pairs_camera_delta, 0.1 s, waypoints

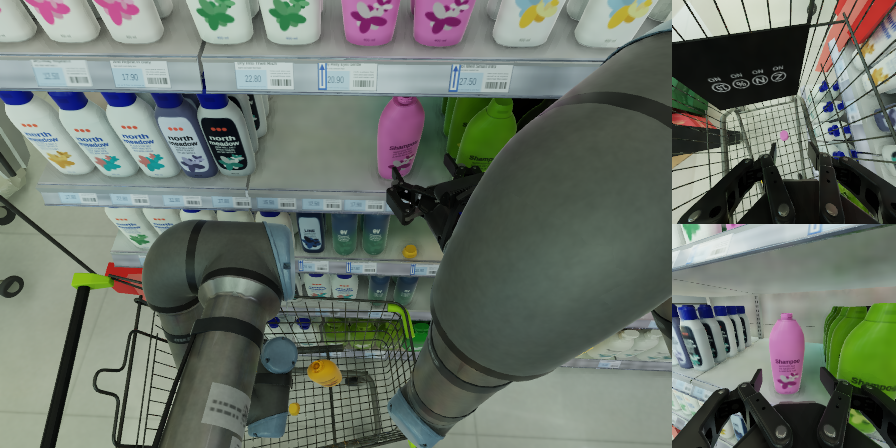R 136 -98 689, -27 -72 64, 96 -25 13, 88. L -219 397 1143, -33 41 85, 13 -87 47, 53. Camera 656, -2 -52 -86

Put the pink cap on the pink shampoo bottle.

R: position x=+0 y=+0 z=+0 rotation rx=+0.5 ry=-0.3 rz=+0.1 | L: position x=+2 y=+54 z=+86 rotation rx=-0.3 ry=-0.1 rz=-0.1 grip=-1
